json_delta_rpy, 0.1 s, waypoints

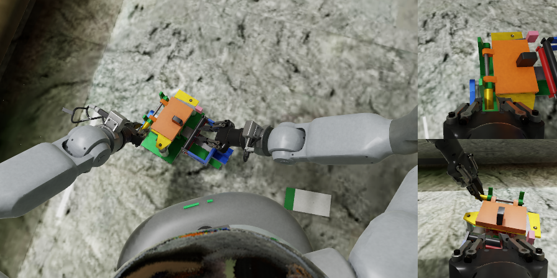R 397 -30 195, 40 70 -60, 87 -49 0, 23. L 457 126 161, 34 -35 -88, -72 -70 0, 23. Camera 115 -5 1261, 24 -5 -97, -20 -98 0

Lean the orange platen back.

{"right": {"position": {"x": -0.5, "y": -0.4, "z": -0.3}, "rotation": {"roll": 0.1, "pitch": 0.0, "yaw": 0.0}}, "left": {"position": {"x": -12.7, "y": 12.8, "z": 25.0}, "rotation": {"roll": 0.0, "pitch": 0.3, "yaw": 0.2}, "grip": 0.23}}
